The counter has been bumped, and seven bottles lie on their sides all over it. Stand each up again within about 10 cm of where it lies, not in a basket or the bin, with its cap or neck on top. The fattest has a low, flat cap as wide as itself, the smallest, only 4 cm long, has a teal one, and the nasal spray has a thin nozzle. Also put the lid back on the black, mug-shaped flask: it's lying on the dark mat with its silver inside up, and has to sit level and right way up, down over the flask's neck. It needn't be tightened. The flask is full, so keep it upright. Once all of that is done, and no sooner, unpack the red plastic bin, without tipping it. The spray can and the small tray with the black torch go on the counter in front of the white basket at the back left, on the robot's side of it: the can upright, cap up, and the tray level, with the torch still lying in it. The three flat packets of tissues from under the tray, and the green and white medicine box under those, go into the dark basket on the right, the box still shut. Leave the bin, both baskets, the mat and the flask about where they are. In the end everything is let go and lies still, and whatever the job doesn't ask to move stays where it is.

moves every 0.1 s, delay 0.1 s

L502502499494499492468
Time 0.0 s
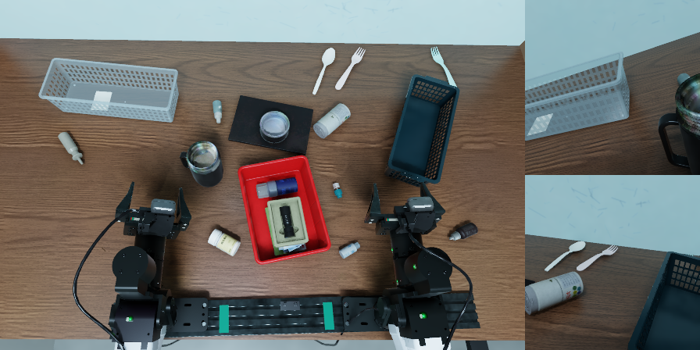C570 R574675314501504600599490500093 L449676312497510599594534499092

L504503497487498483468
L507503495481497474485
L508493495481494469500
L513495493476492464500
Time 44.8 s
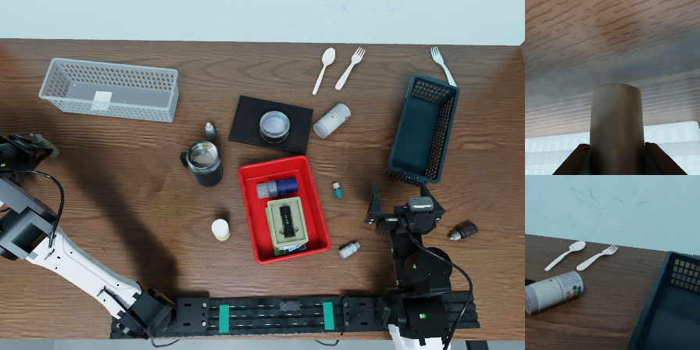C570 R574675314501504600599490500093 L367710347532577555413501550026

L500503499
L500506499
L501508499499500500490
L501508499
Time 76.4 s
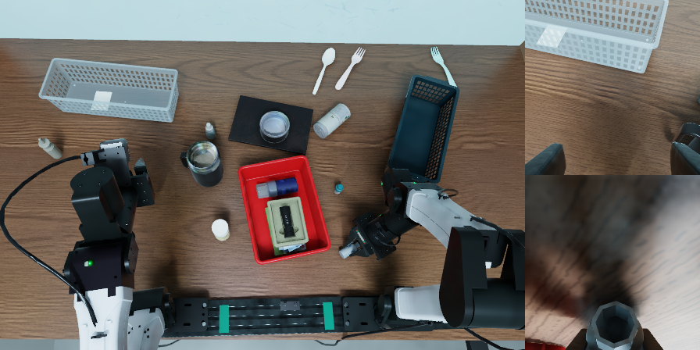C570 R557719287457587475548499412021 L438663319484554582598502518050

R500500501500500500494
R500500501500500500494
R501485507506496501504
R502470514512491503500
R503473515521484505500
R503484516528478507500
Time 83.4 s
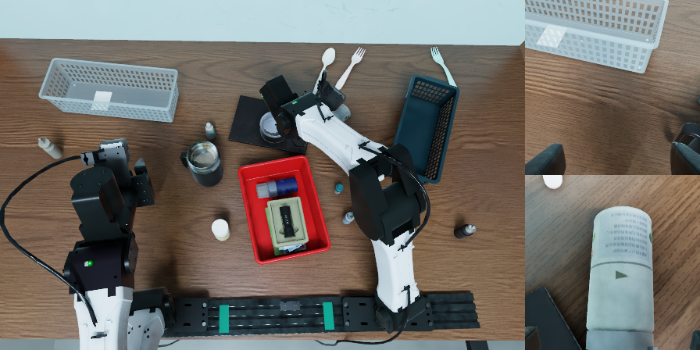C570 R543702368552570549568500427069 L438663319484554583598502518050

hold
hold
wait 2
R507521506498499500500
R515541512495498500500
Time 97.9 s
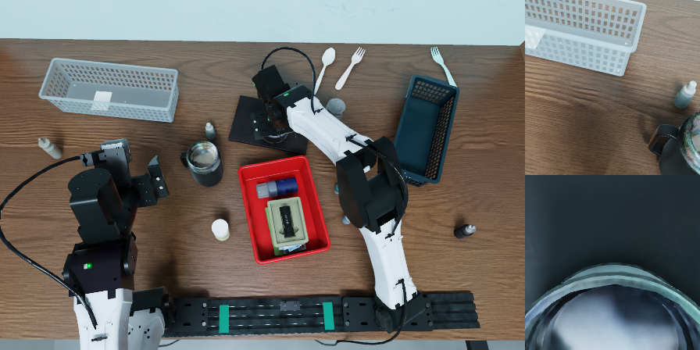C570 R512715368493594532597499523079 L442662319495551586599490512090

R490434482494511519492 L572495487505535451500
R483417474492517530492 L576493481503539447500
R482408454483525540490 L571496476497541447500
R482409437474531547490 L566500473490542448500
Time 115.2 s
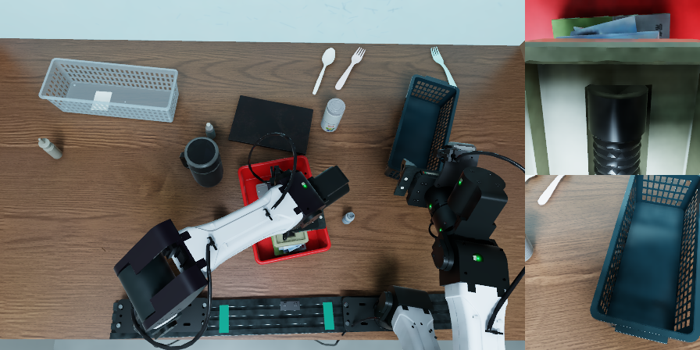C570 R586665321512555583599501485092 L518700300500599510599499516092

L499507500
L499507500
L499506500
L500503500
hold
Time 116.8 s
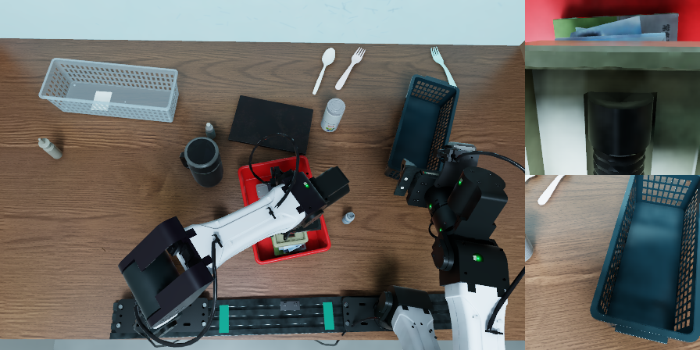C570 R586665321512555583599501485092 L518702300497600509599501516075

L488441523502505494500
L482435531503507492500
L465433534503509493500
L455433536504511493500
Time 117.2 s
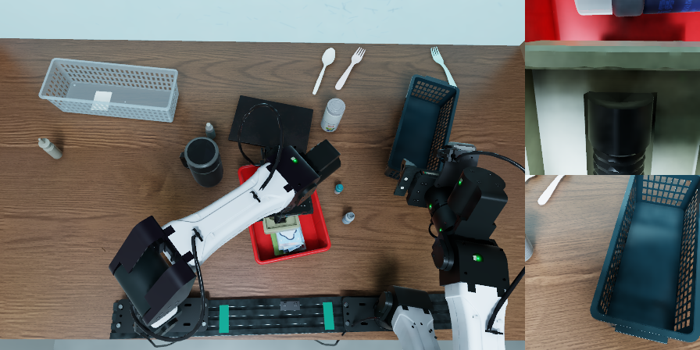C570 R586665321512555583599501485092 L510689307496600508599503516075

L444440535504512494500
L440445532505513494500
L435458530505514495500
L432468529505514495500
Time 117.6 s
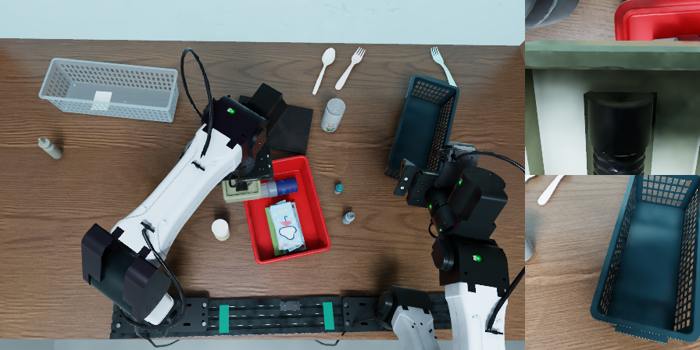C570 R586665321512555583599501485092 L489674320497600509599502514075

L429482529504515496500
L429491531504516497500
L429497528504516498500
L429501528504516498500
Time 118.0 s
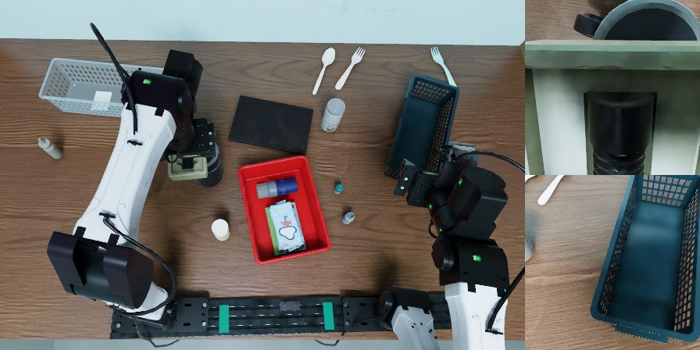C570 R586665321512555583599501485092 L461671329497600509599502510075

L435519526502516498500
L440534525500515497500
L451550525499515497500
L458562522498515496500
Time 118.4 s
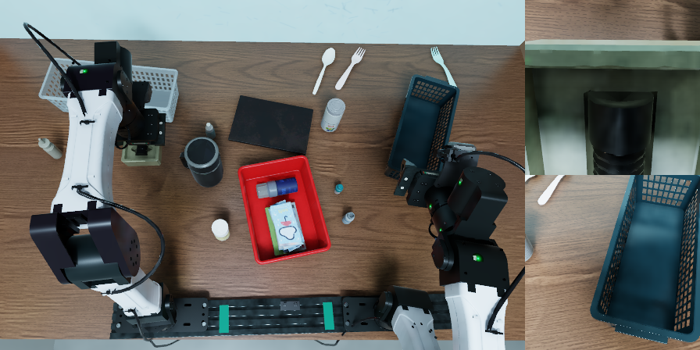C570 R586665321512555583599501485092 L436680339497599510600503504075

L467567518498514496500
L472566513499512496500
L481556507500510496500
L487547503500508496500
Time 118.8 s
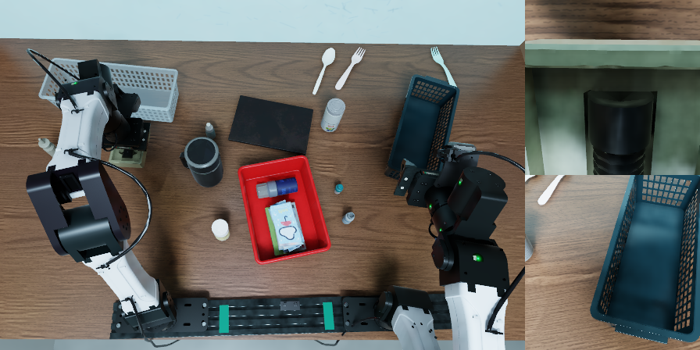C570 R586665321512555583599501485092 L422703346498600509600503495075

L494534501500506496500
L498527500500504496500
L501520499501502496500
L503516500501502496500
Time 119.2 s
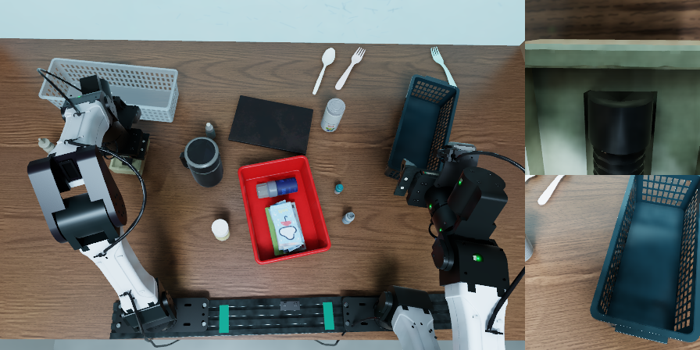C570 R586665321512555583599501485092 L419715347498600508600502491075

L506510501501501497500
L508506503
L507503502
L506502502
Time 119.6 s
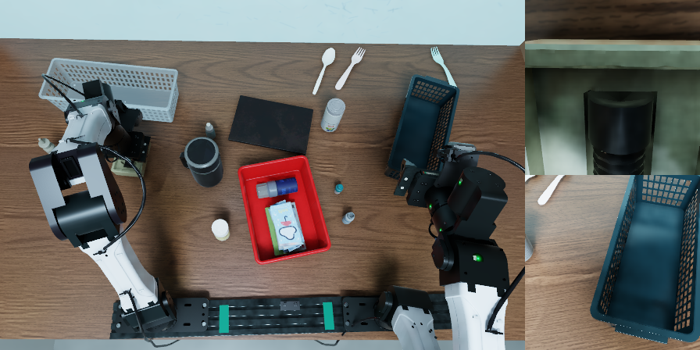C570 R586665321512555583599501485092 L418718347498600508600502491075

L505501501
L505501501
L505501501
L505501501
L505501501
L505500501
L503500501
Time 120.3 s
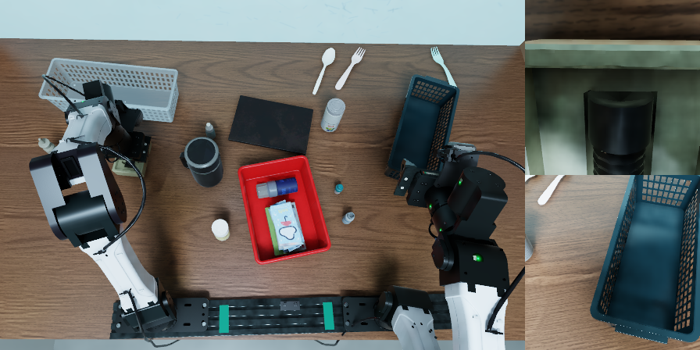C570 R586665321512555583599501485092 L419719347499600508600501491075

L503500501
L503500501
L502500500
hold
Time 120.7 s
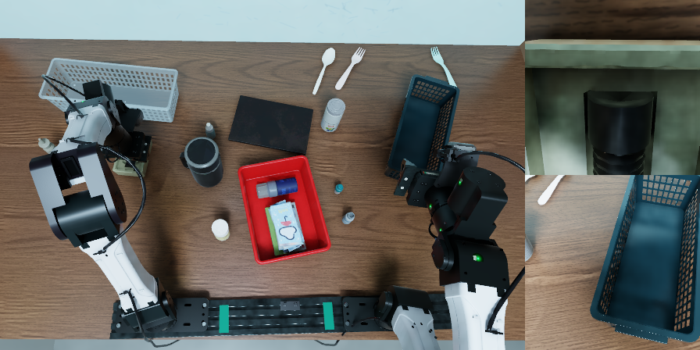C570 R586665321512555583599501485092 L419719347500600508600501491075

hold
hold
R486503499493499502490 L501500500500500501518
R471506497486498504490 L501500500500500501518
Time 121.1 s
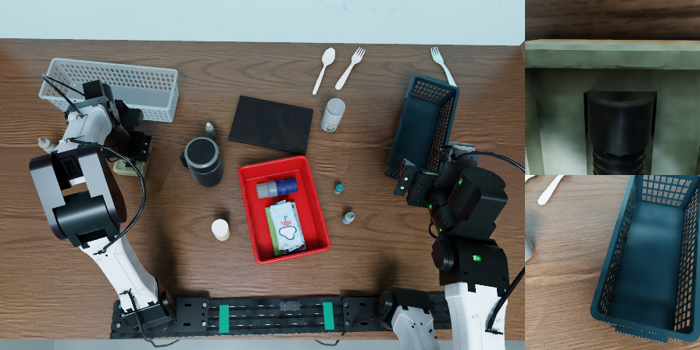C570 R585666321512556582599501485090 L419719347501600509600500491078

R455506494481495505495 L499475503503499502511
R450502493481496504500 L497449506507498503500
R439507487477495503500 L502433495512494503500
R430511482473494502500 L504420490520490505500
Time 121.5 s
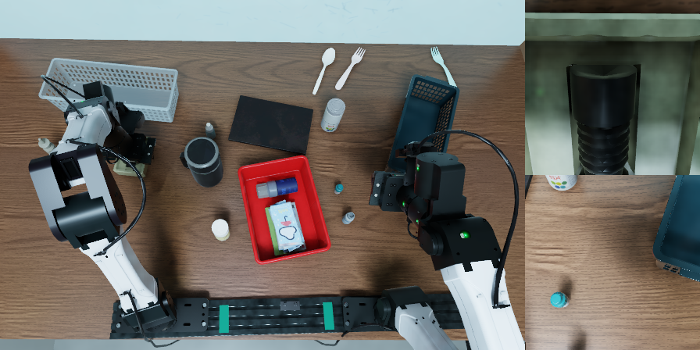C570 R565674315499581558600502499083 L421713345502600509600499492092

R422513478471494502500 L516416473530487505500
R418514477470494503500 L525421463536485504500
R418513477472495502500 L529425457539485503500
R418513476473495501500 L528427457539485503500
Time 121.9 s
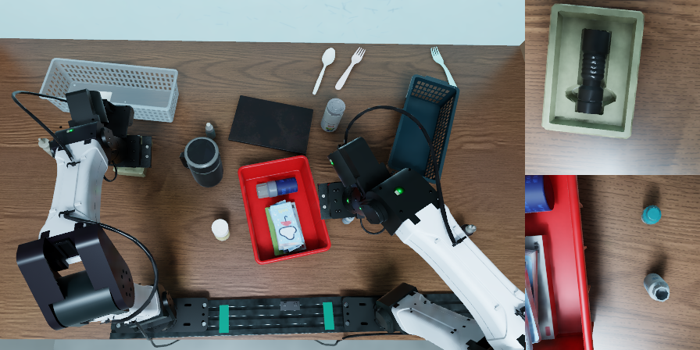C570 R543681307497596527599500512083 L427690336494591541600505503092

R430511478478496500500 L521439460535486501500
R441511481482496500500 L515448465532487501500
R459510485488498500500 L507462473525489501500
R470511490492498500500 L503471478520491501500
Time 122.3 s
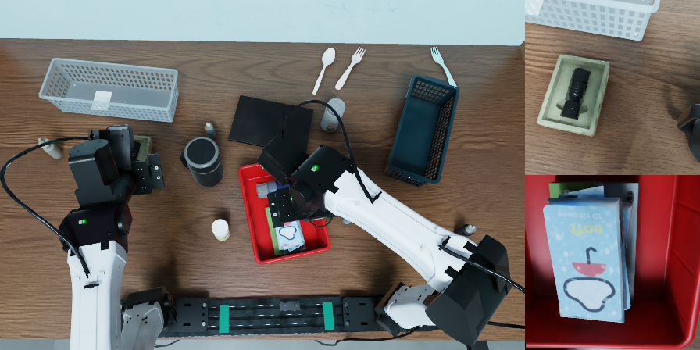C570 R522687301500600502598500519083 L437669323490566574599502512092

R488510497497499500500 L498483487512493501500
R500509503502499500500 L495492492506496502500
R503505503 L493497496502496502500
R505503500 L493497497502496502500
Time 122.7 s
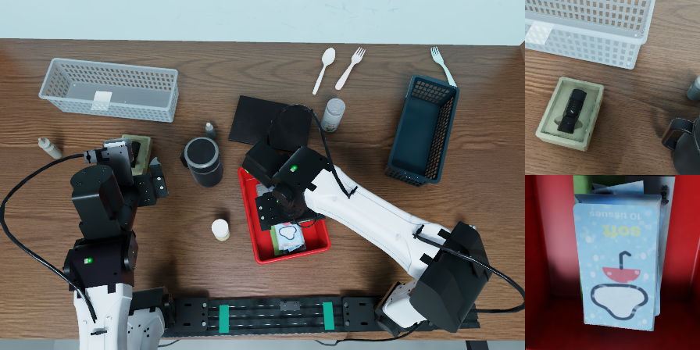C570 R518691299501600498598500520083 L439664319488556582599500514092

R503498501 L493495498502496503500
R502497502 L492495498502496503500
R502497502 L492495498502496503500
R502497502 L493496498501496502500
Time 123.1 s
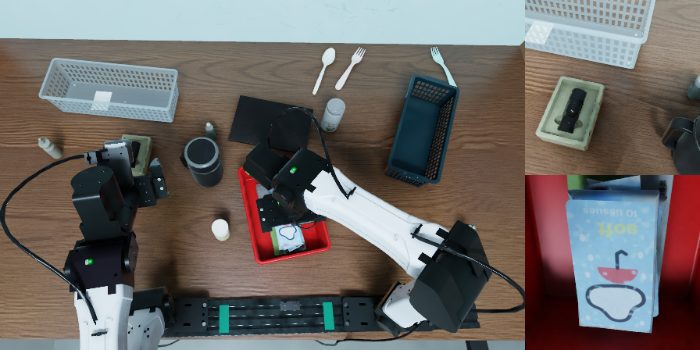C570 R518692299501600498598499520083 L439664319488555583599500515092

R502497501 L495498499501497502500
R501497501 L496499499
R501498501 L498499500
hold
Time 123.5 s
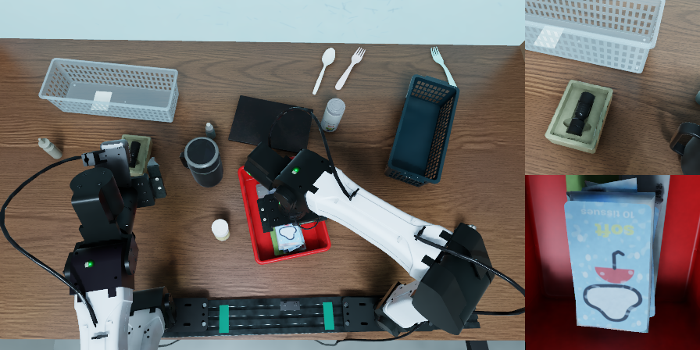C570 R519691299501600499598499521083 L438663319485554583598502517092

hold
hold
hold
R500518500499497500500
R499536501499495499500
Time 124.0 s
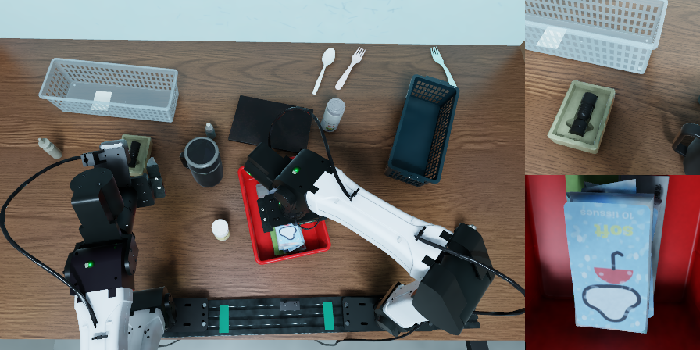C570 R518692300500600500598500521083 L438663319484553583598502518092

R502545498498495498500
R503546497497496497500
R504541496496498496500
R505536496495499495500
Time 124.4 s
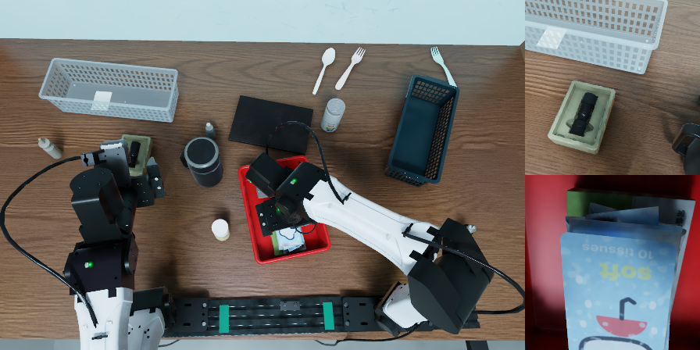C570 R518703300498600503597502526083 L438663319484553583598502518092

R503526497496501496500
R501519499497503497500
R501514499497503498500
R502512498497502497500
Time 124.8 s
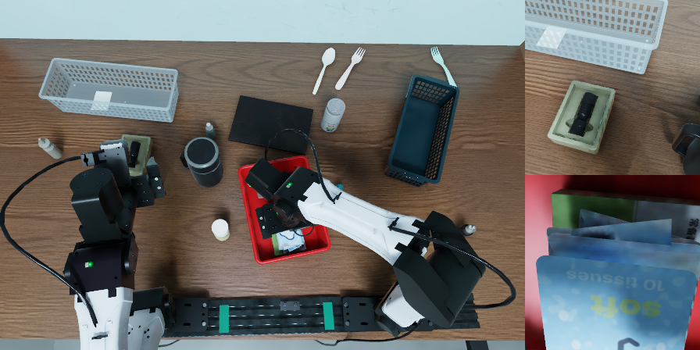C570 R518708300498600502596501526083 L438663319484554583598502518092

R503512497497502497500
R503511497497502497500
R503511497497502497500
R503511498497502497500
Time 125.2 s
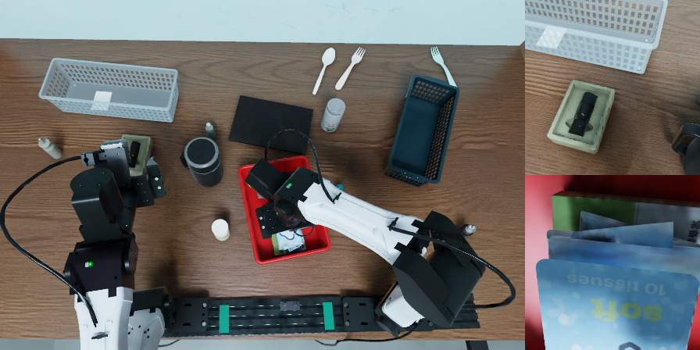C570 R518709300498600502597501526083 L438663319484554583598502518092

R502509498497502497500
R501505499
hold
hold
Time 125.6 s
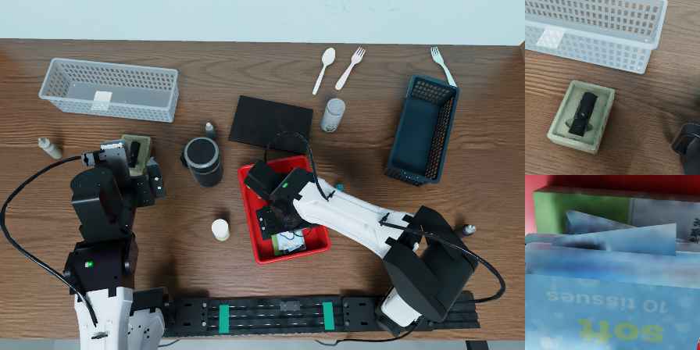C570 R518711300501600499597499525083 L438663319484554583598502518092

hold
hold
R499499500500500501460
R499499501500500501460
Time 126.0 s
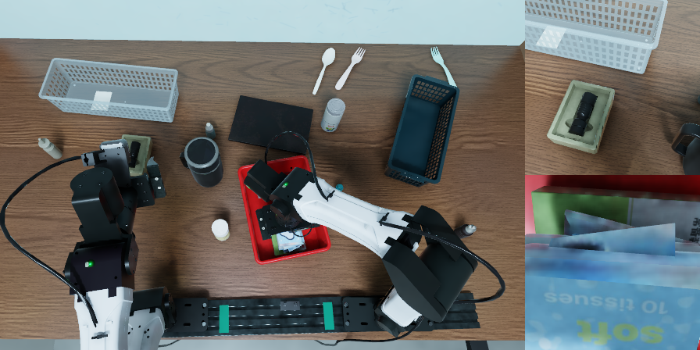C570 R518711300501600499597499524072 L438663319484554583598502518092

R499499500500500501477
R500499500500500501487
R500499500500500501487
R500499500500500501487
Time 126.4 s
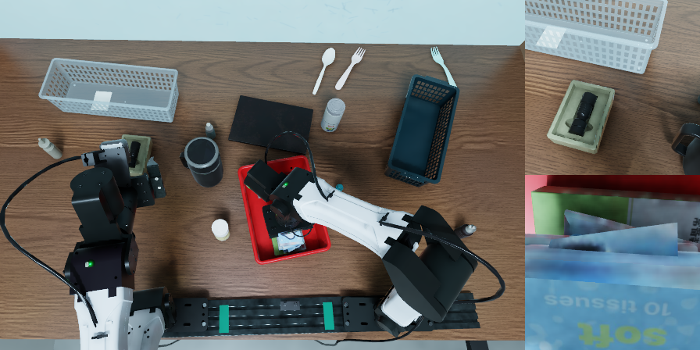C570 R518711300501600499597499524052 L438663319484554583598502518092

R497477503502500502490
R495455505503500504490
R498446514505501505490
R501444522507502508490
R521454531505504506490
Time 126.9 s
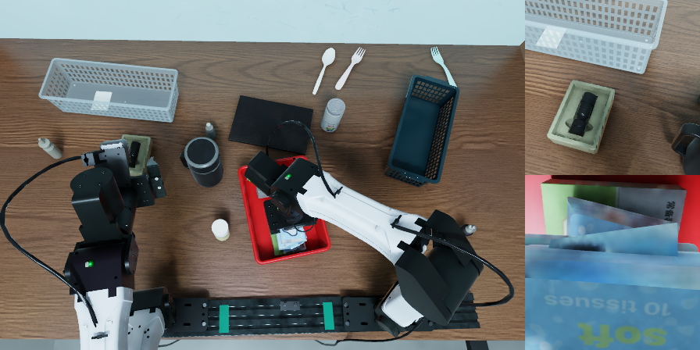C570 R520700302501600499598499521052 L438663319484554583598502518092

R536462538504504503490
R553465547504506503490
R562464550505506503490
R568471552504507502490
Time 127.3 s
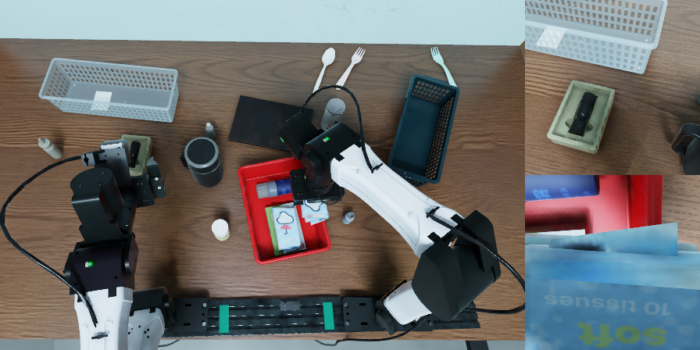C570 R534692314501600498600499509052 L438663319484554583598502518092

R568479552503506501490
R567488552502506500490
R568495551500506499490
R569497550500506499490
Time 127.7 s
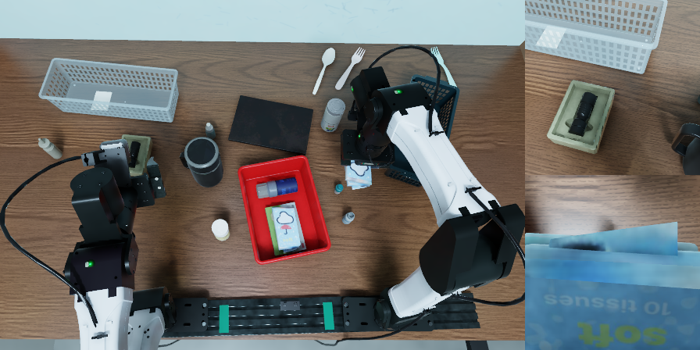C570 R562686334500600500599500490052 L438663319484554583598502518092

R569497551501507499490
R569500550501508499490
R570504550501508499490
R569511546501509499490
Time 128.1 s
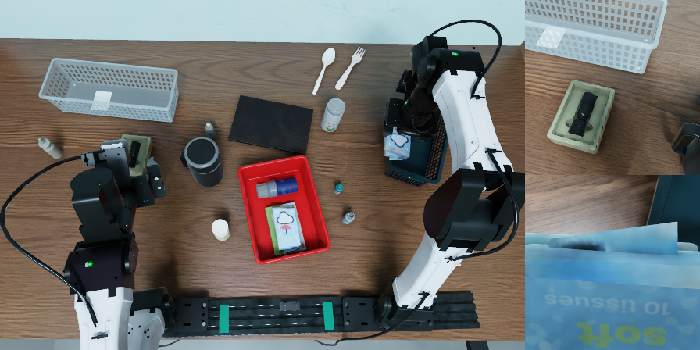C570 R584686349500600500597500477052 L438663319484554583598502518092

R568517544502509499490
R558525534501507499490
R548531527502506499490
R526535514
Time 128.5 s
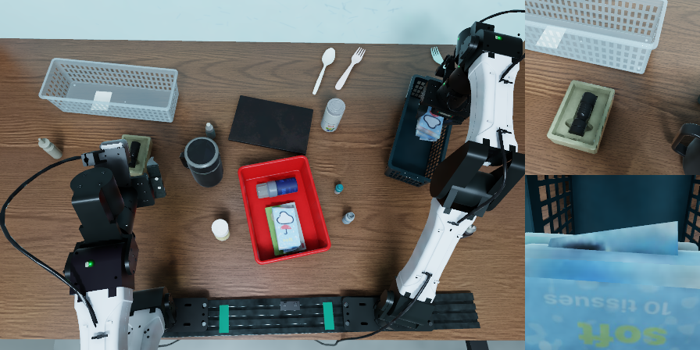C570 R607693363500600501593501463052 L438663319484554583598502518092

R510536506
R499537500
R494535495499497500490
R495527497500497499490
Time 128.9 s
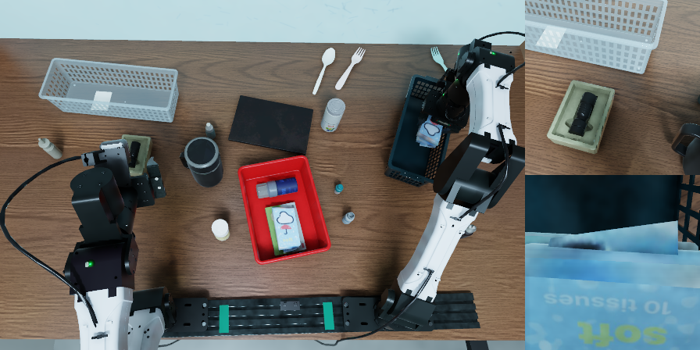C570 R612709365499600500591500460052 L438663319484554583598502518092

R495521497500497499490
R492510502501496499490
R488505504501495499490
R488500504501495499490
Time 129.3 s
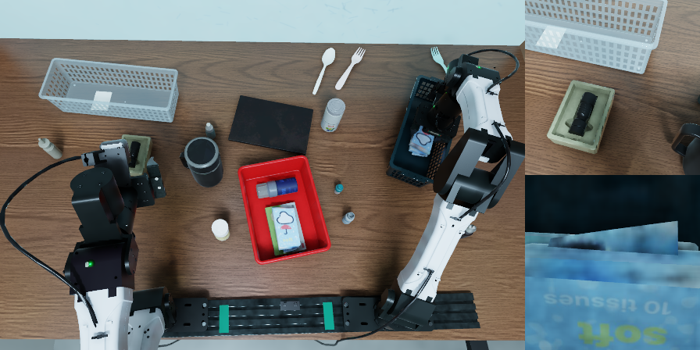C570 R612718364499600499592500460052 L438663319484554583598502518092

R489499503500495499490
R490498502500496499490
R492498502501496499490
R493498502501496499490
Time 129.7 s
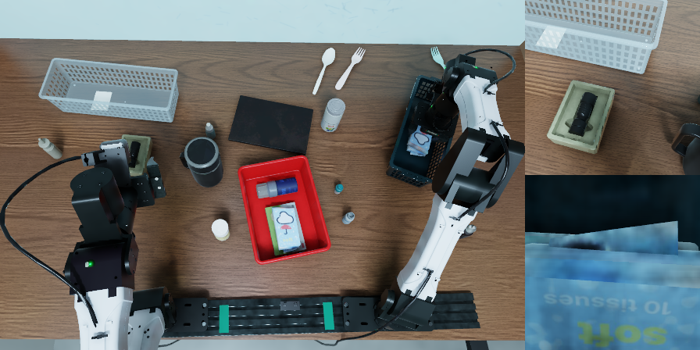C570 R611718364499600499592500461052 L438663319484554583598502518092

R493497502500496499490
R494495503501497499490
R497495503
R500495501
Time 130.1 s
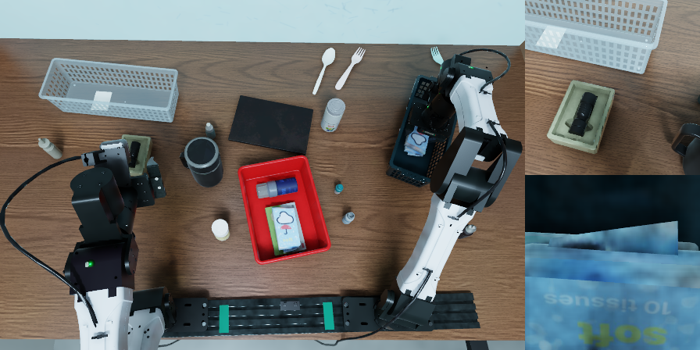C570 R608719364499600498593500463052 L438663319484554583598502518092

R501495501
R501495501
R500495501
R500496501
R500495501
R500496501
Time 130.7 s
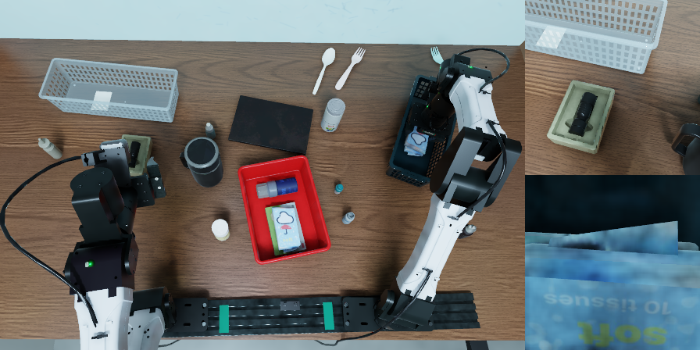C570 R609719364500600498593500464052 L438663319484554583598502518092

R500497501
hold
hold
hold
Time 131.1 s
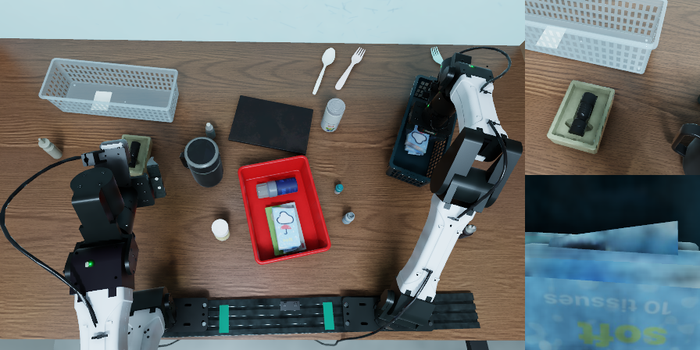C570 R609718365500600499593500464052 L438663319484554583598502518092

R500500500500500500514
R500500500500500500510
R500500500500500500506
hold
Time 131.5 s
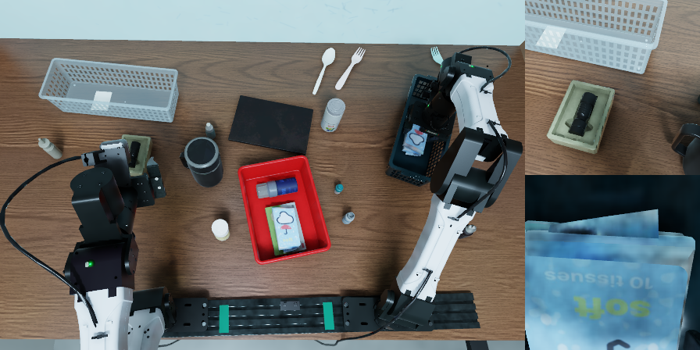C570 R609718365500600499593500464062 L438663319484554583598502518092

hold
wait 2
R500477503502500500500
R501454505504500499500
R499441507506500499500
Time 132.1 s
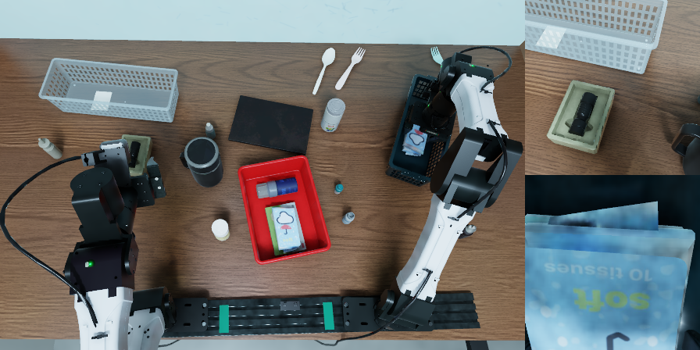C570 R608716364500600498593500464062 L438663319484554583598502518092

R497438509508499498500
R486455497503497501500
R476474486498495503500
R470482476497495504500
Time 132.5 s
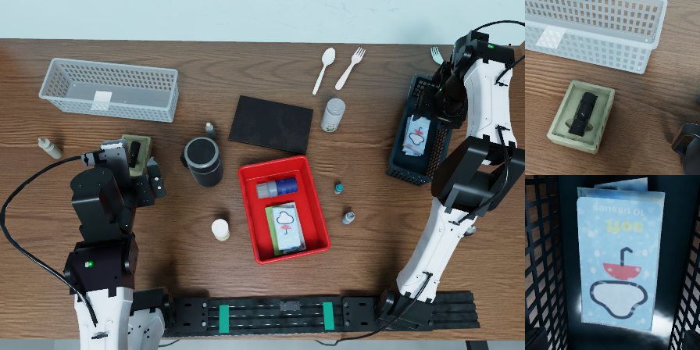C570 R606698364501600502594500465062 L438663319484554583598502518092

R467482469496494504500
R457479460497495504500
R448478455498495504500
R438486452496494502500
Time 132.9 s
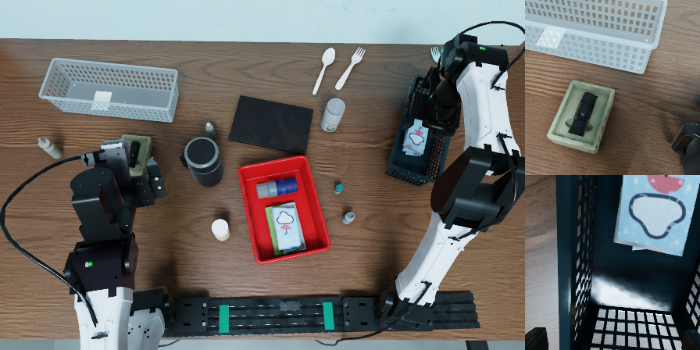C570 R595691351500600497596499473062 L438663319484554583598502518092

R434495455496493499500
R431506456495493498500
R430511456494494498500
R433511455496495498500
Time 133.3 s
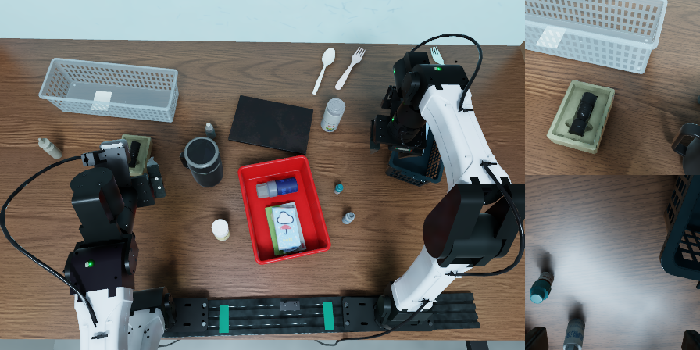C570 R571687335501600494599498487062 L438663319484554583598502518092

R435509454498496499500
R435508452500495500500
R434507452501495501500
R434509453501494502500
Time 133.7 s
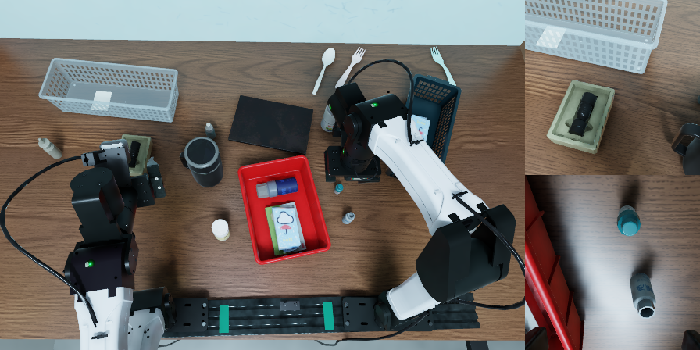C570 R547689319503600494600497501062 L438663319484554583598502518092

R435510455502493503500
R446511461502493502500
R456511466501494501500
R470513476500497501500
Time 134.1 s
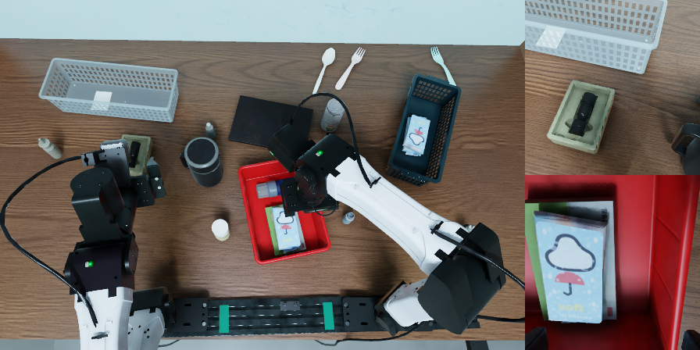C570 R525690305500600501598499517062 L438663319484554583598502518092

R480515482500498500500
R493520493
R501524500496501497500
R505520502496502497500
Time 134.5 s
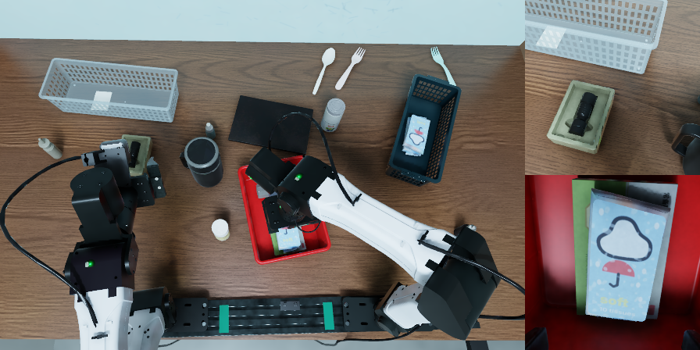C570 R518694299498600503597501523062 L438663319484554583598502518092

R505516502496502497500
R504515501496502496500
R504513501496502497500
R504513501496502497500
